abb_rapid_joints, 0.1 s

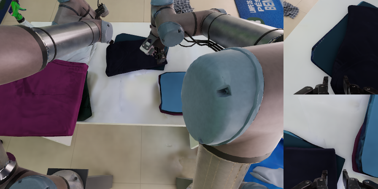R joints 101 -61 93 -117 -91 -93, 578 -58 58, -9 -2 -100, -96 -26 9, 32. L joints 76 -55 93 -140 -108 -133, 700 193 58, 14 -34 -93, -89 -46 4, 31. Camera 76 -3 749, 41 3 -91, 3 -100 -2
T_ROB_R: MoveAbsJ [101.2,-60.8,93.0,-116.9,-90.8,-93.0], vmax, fine, tool0;
T_ROB_R: g_MoveTo 32.2;
T_ROB_L: MoveAbsJ [76.4,-55.4,92.8,-140.5,-107.7,-132.6], vmax, fine, tool0;
T_ROB_L: g_MoveTo 31.2;

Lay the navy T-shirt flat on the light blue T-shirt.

T_ROB_R: MoveAbsJ [101.3,-60.7,93.1,-117.1,-90.8,-92.8], vmax, fine, tool0;
T_ROB_R: g_MoveTo 31.8;
T_ROB_L: MoveAbsJ [76.4,-55.2,93.0,-141.0,-107.7,-132.6], vmax, fine, tool0;
T_ROB_L: g_MoveTo 31.3;
